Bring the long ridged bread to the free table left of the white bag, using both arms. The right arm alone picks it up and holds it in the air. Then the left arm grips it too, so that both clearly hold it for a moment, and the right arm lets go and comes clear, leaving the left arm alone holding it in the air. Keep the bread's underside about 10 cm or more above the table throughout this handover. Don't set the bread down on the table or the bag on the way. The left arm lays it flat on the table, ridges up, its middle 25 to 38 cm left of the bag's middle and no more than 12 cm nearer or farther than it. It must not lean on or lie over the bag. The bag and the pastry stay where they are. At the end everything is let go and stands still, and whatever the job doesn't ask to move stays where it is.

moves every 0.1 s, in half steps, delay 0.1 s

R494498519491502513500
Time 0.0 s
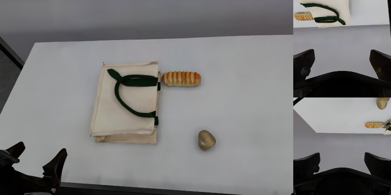C558 R577606272507547588400501507100 L430608288515547587402499518099

R487496535482504526500
R483490552475508536500
R479484560477510540500
R476482566477512540500
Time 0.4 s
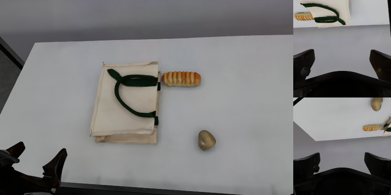C558 R576607277503558581401490511100 L430608288516547587402499518099

R476484568477514538500
R475486575477516538500
R473488579475518538500
R471492583477520536500
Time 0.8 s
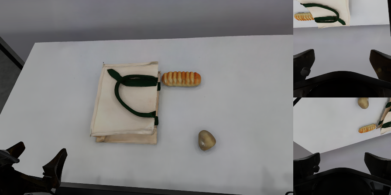C558 R572605287496570571407472522100 L430608288515547587402499518099

R471494583477520534500
R469498585479520532500
R469502585479520532500
R469506585481520530500
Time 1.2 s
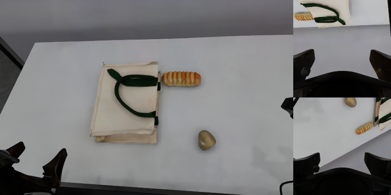C558 R568606300490579561417460538100 L430608288515547587402499518099

R469508583480520528500
R469510583482520526500
R469512583482520524500
R467516581484520522500
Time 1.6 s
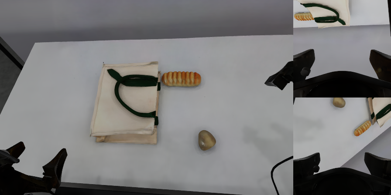C558 R564609315484585550429455554100 L430608288515547587402499518099

R467518579484520522500
R467524579484520520500
R467526577484520520500
R465528577486520519500
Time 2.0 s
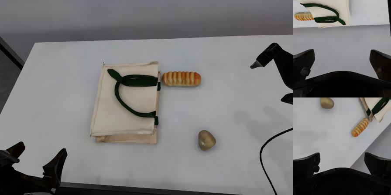C558 R560613326481588544439454565100 L430608288515547587402499518099

R465530575486520519500
R464532573487520517500
R464536571487518517500
R464538571487518515500
